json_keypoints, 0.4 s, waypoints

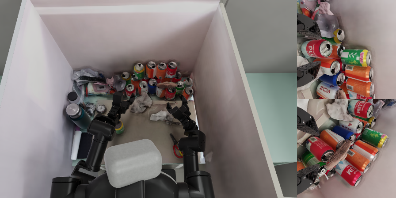R 541 -222 133, 87 26 -43, 46 -74 49, 72. L 583 59 142, 84 -28 -46, -31 -95 0, 56. Camera 35 -42 1292, 40 -2 -92, -2 -100 1
{"right": {"points": [437.1, -253.0, 184.5, 519.7, -188.2, 110.5, 562.1, -256.4, 155.2]}, "left": {"points": [481.8, 92.3, 198.2, 570.9, 23.1, 142.4, 594.6, 95.1, 142.5]}}

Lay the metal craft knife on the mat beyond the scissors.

{"right": {"points": [405.7, -255.0, 174.9, 453.6, -204.3, 67.1, 519.5, -244.6, 116.3]}, "left": {"points": [481.8, 92.2, 198.3, 570.9, 23.0, 142.4, 594.7, 95.2, 142.6]}}
